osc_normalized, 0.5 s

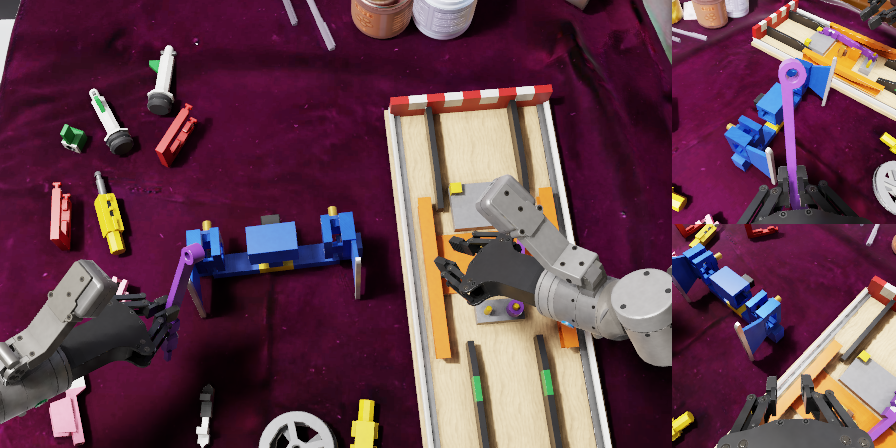R 414 -102 158, 40 65 -65, 82 -57 -7, 23. L 335 210 157, 55 -64 -53, -69 -71 13, 8. Camera 126 13 1113, 32 2 -95, 6 -100 0

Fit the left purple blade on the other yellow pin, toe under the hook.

[-0.061, 0.223, 0.179, 0.115, -0.149, 0.515, 0.34, 0.123, -0.319, 0.203, -0.254, -0.485, -0.183, 1.00]
